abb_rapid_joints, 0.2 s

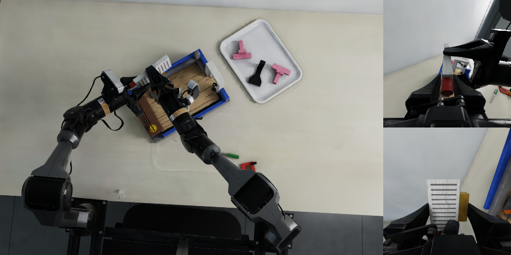R joints 48 120 -73 19 -36 75, 429 105 203, 81 58 -12, -8 -9 -99, 82. L joints -1 101 -49 71 -51 -53, 410 133 194, 61 -74 -28, -73 -66 14, 28. Camera 127 -26 1315, 14 1 -99, 7 -100 0
T_ROB_R: MoveAbsJ [47.8,119.8,-73.0,19.3,-35.7,75.1], vmax, fine, tool0;
T_ROB_R: g_MoveTo 82.0;
T_ROB_L: MoveAbsJ [-0.6,101.0,-48.6,71.2,-50.7,-52.7], vmax, fine, tool0;
T_ROB_L: g_MoveTo 28.1;

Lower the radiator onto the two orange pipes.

T_ROB_R: g_MoveTo 41.1;
T_ROB_L: MoveAbsJ [-0.8,101.0,-48.8,70.0,-51.0,-51.6], vmax, fine, tool0;
T_ROB_L: g_MoveTo 29.2;
